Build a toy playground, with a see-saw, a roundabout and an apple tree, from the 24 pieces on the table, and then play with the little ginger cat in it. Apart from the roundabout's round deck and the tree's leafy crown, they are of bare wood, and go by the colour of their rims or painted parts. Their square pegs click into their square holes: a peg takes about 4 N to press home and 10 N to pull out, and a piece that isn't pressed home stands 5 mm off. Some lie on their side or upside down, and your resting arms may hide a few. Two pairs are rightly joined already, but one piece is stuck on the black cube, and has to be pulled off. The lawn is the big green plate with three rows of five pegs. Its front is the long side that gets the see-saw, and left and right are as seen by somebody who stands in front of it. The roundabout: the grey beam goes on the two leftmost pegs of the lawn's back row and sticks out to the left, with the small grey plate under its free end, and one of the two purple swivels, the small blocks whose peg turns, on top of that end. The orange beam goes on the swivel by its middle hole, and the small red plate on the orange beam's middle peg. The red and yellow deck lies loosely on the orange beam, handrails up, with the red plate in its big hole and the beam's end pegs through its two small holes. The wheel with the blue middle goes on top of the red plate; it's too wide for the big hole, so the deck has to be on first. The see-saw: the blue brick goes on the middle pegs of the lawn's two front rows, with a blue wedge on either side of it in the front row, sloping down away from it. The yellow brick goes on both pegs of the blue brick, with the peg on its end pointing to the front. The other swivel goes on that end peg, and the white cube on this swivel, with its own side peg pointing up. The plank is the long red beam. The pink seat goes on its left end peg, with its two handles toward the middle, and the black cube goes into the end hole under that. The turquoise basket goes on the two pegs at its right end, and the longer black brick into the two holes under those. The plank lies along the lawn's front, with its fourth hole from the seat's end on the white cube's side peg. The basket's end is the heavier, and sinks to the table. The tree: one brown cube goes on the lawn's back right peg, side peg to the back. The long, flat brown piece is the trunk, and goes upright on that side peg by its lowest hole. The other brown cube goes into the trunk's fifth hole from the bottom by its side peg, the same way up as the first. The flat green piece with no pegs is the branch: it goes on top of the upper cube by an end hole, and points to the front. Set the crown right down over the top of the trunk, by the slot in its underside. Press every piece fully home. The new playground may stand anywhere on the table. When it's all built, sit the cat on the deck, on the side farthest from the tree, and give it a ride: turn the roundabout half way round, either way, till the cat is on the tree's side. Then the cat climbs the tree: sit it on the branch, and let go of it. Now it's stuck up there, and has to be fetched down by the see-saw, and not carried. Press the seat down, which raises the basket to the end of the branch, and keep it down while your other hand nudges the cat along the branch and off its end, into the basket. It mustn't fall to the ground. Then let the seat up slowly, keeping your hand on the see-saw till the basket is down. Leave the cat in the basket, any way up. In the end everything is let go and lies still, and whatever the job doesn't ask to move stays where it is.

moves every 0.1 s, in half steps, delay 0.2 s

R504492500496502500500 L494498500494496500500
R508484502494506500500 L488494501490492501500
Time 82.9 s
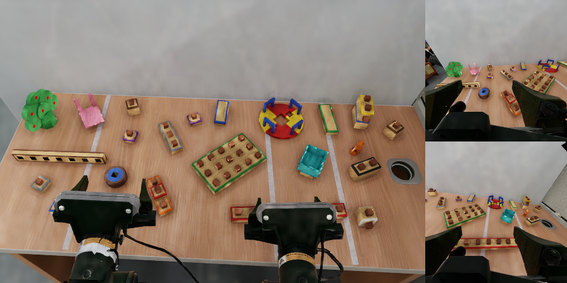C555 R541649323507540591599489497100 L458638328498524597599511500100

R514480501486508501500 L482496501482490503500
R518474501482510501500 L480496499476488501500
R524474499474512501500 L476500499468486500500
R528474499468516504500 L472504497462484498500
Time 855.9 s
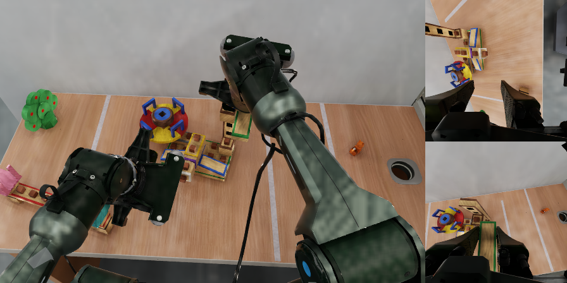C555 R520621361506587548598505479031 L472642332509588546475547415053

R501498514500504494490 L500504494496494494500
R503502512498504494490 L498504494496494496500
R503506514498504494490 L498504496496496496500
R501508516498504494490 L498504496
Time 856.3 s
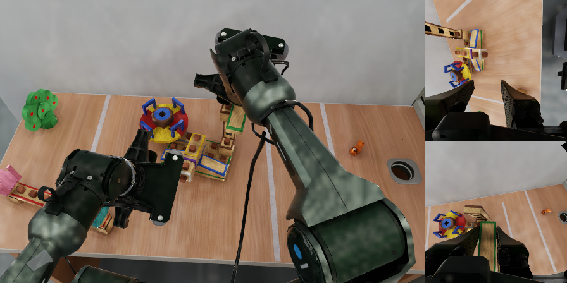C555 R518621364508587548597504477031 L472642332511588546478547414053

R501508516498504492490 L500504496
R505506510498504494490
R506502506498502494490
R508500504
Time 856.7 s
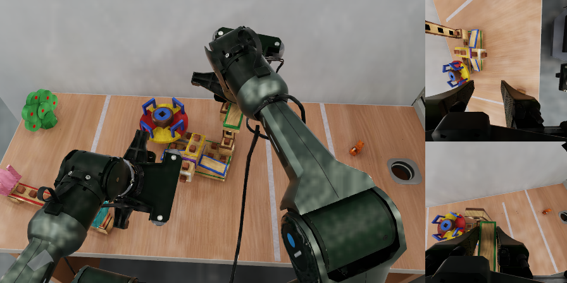C555 R517622366509588547597503475031 L472642331511589544479546414053

R508500504
R508500504
R508500502
R506500502
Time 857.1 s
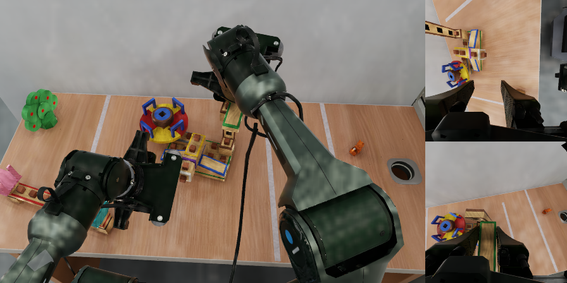C555 R517622366510588546597503475031 L472642331511589544479546414053

R504500502
hold
hold
hold
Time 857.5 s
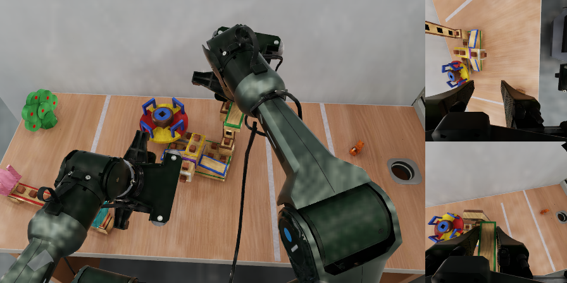C555 R518622366511588546597501474031 L472642331511589544479546414053

hold
R488502503
R478502503
R474504505
R476504505
R480504505
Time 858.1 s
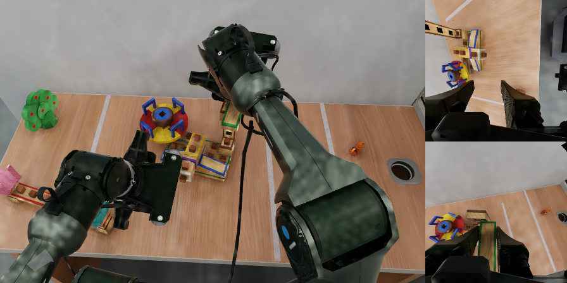C555 R516623367511588546597501475031 L472642331511589544479546413053

R484504505
R492506506
R498510508
R503512510
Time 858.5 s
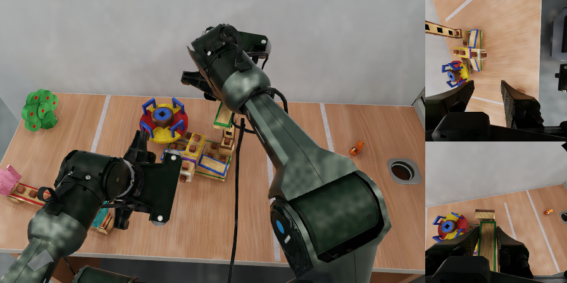C555 R513624368512588546597501475031 L472642331511589544479546413053

R500508508
R498506506
R500504506
R500504506
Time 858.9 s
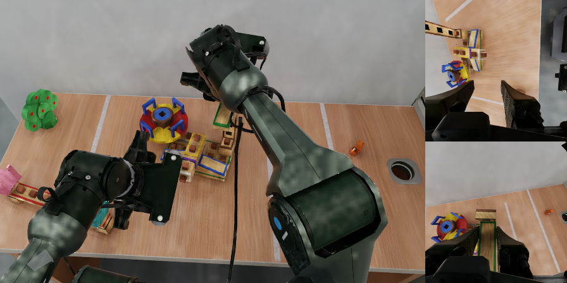C555 R513624368512588545597500475031 L472642331511589544479546413053

R500504506
R500504504
R500504504
R500504502
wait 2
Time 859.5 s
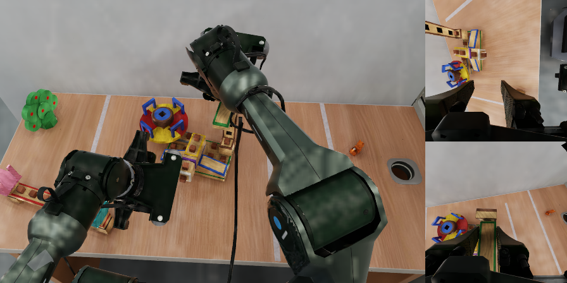C555 R513625369511588546597501475031 L472642331511589544479546413053

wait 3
R500504498
R498506496500502500490
R496508498
R496508498
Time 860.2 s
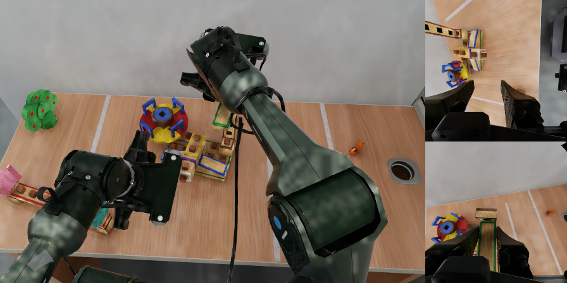C555 R513626369511588546597501475031 L472642331511589544479546413053

R496510500
R494514498
R494512498
R494504498
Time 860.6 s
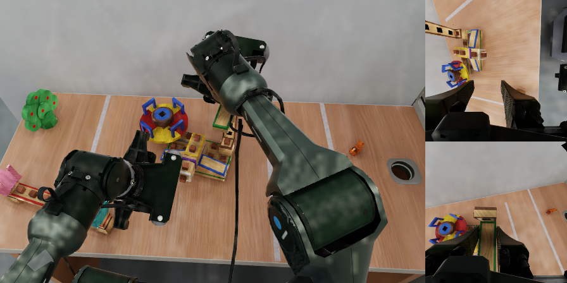C555 R513627369512588546596501473031 L472642331511589544479546413053

R496504496
R496504496
R496504496
R496504494
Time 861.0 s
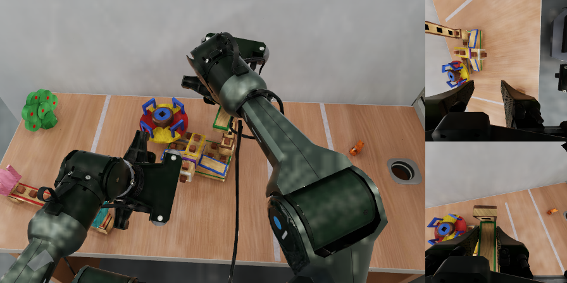C555 R513628369512588547597501474031 L472642331511589544479546413053

R496504496
R498502496
R498502496
R500502496
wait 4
R500514492494502498490
R499526486488504499490
R499534482486504499490
R501544480482504499490
R499544480482504499490
R499542482482502499490
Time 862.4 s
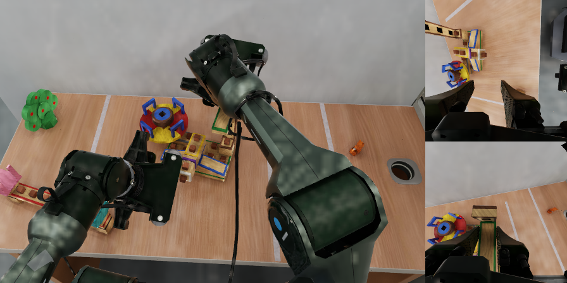C555 R513629368512588546596501473031 L472642331511589544479546413053

R497538482484502499490
R499538482484502499490
R497538482484502499490
R499538482484502499490
R500518492492500498490
R500500504500498500490
R500498508504498500490
R499500510506498500490
R498502506
R498500504
R498502504
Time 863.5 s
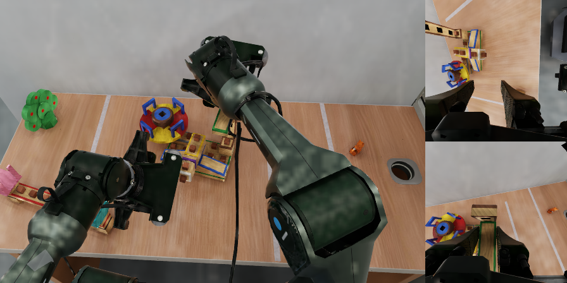C555 R513629368512588546596501473031 L472642331511589544479546413053

R498502504
R498500504
R498500504
R498502504
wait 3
R500498502 L499482510500494498485
R500494502 L497464518498490496485
R500496502500500500523 L492450532495482490492
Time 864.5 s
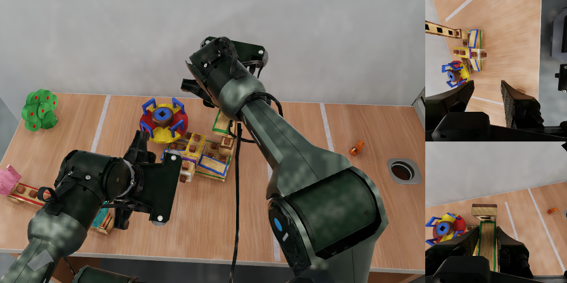C555 R513629369512588547596501473031 L472642331511589544480546413047

R498496502500500500523 L490450543491476486500
R498496502500500500519 L483458555489472481500
R498484504 L479464563489468477500
R498466496 L472470570491466474500
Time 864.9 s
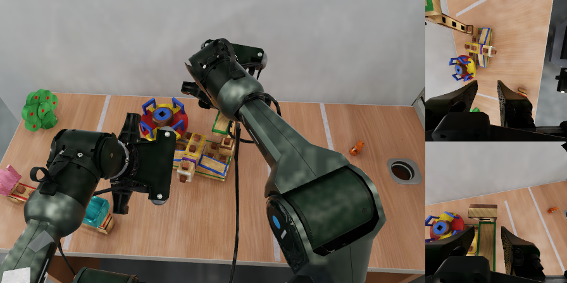C555 R513631368513589544596499473052 L470634337511589543495544410039

R495454490 L466476572491466474500
R493448486 L458482572493468474500
R493446486506498504500 L452484573495468474500
R495456490506498504500 L467490552497480482500
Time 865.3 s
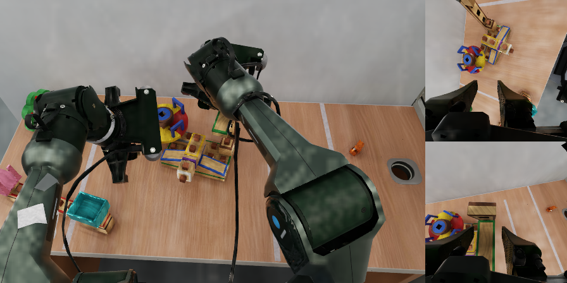C555 R513629367514589544596499473052 L464631349516590540520537409039

R496468496506498504500 L463492550499480482500
R496474500 L455496552499478482500
R498478502 L456496546499480484500
R498478502 L450498547501480484500
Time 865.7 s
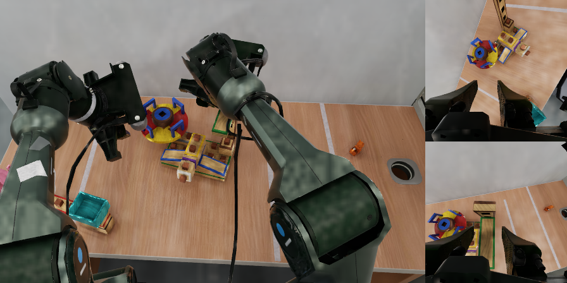C555 R512626365513589544596499473052 L457630357520589542538532413039

R498476502 L442498549501478482500
R498480502 L446498545501480484500
R498488502 L442502543501480482500
R500496500 L436504541503478482500
